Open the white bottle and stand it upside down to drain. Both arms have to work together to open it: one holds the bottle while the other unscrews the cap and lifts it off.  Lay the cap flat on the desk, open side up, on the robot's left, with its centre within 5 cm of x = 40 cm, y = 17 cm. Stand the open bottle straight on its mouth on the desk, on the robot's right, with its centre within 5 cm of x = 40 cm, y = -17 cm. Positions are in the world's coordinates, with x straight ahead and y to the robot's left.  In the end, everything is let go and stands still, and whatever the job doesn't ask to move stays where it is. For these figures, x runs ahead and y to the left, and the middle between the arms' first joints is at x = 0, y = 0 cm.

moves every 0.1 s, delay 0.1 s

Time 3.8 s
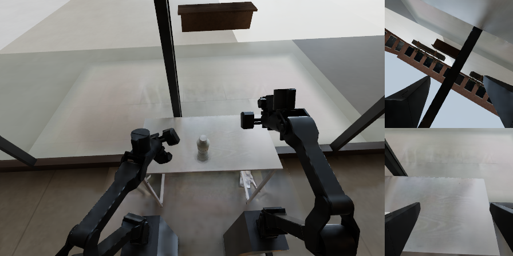C551 R564628368497565576600500505086 L468641360526535590412546508066

L513507499506506505500
L510506500504504503500
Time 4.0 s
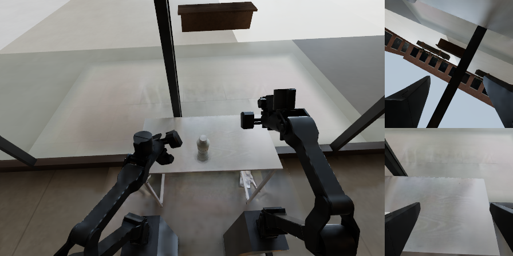C551 R564628368497565576600500505086 L470643360529532590411543513066

L510505500504504503500
L511505500505505504500
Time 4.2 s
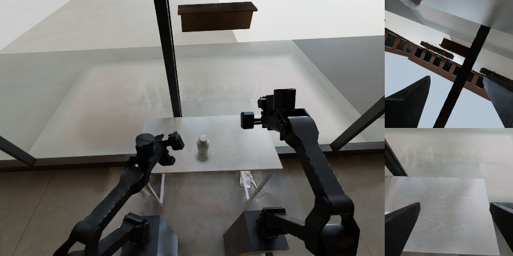C551 R564628368497565576600500505086 L472644360531531590411541517066

L513507499506505504500
L513507499506505504500
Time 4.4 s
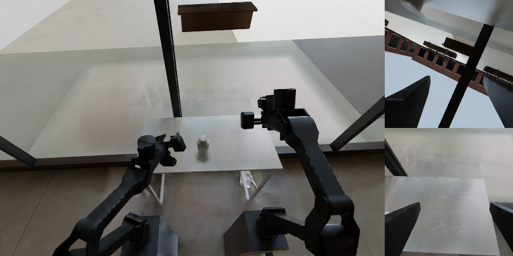C551 R564628368497565576600500505086 L474645360533529590410538521066

L511506500505504503500
L510506500505504503500
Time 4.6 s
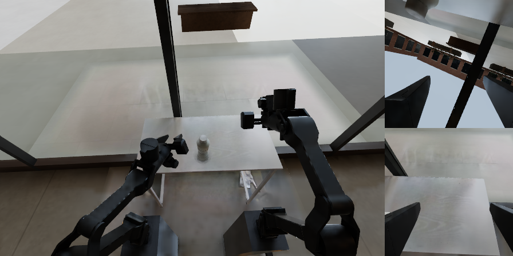C551 R564628368497565576600500505086 L477647359536525590410535526066

L511506499505504503500
L513507499506505504500
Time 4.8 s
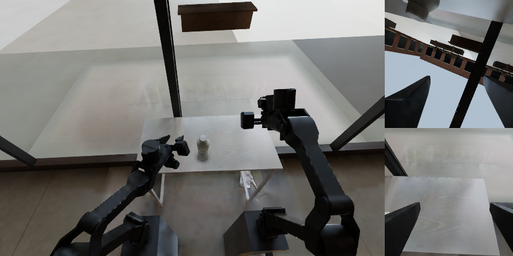C551 R564628368497565576600500505086 L479648359538523590410532530066

L513506500506505504500
L511507500505504503500
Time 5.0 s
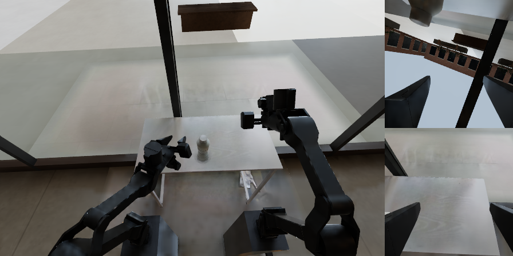C551 R564628368497565576600500505086 L482649359541520589410528535066

L512506499505503503500
L512507499506503503500
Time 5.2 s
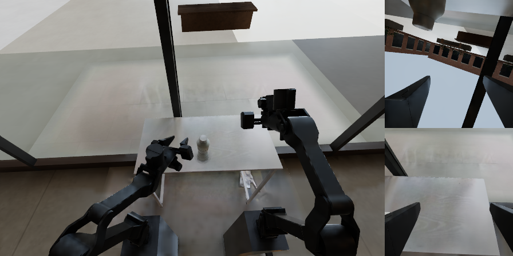C551 R564628368497565576600500505086 L484651359543518588411526538066

L513507499507504503500
L512507500507504503500
